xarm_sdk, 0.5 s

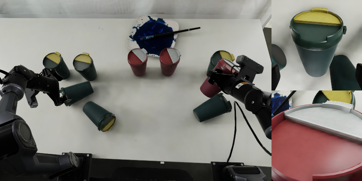R 325 -248 183, 66 19 -73, -24 -87 -44, 78. L 296 367 121, 23 -22 -95, 86 50 9, 99. Camera -2 -13 843, 38 10 -92, 6 -99 -8
right.set_servo_cartesian([325.4, -247.9, 183.4, -149.1, -31.5, -33.0])
right.set_gripper_position(664)
left.set_servo_cartesian([296.0, 366.6, 121.2, 174.6, 17.6, 118.3])
left.set_gripper_position(839)

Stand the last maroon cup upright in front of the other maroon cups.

right.set_servo_cartesian([328.0, -100.8, 191.8, -142.9, -49.9, -15.8])
right.set_gripper_position(512)
left.set_servo_cartesian([296.0, 366.7, 121.2, 174.6, 17.7, 118.2])
left.set_gripper_position(847)
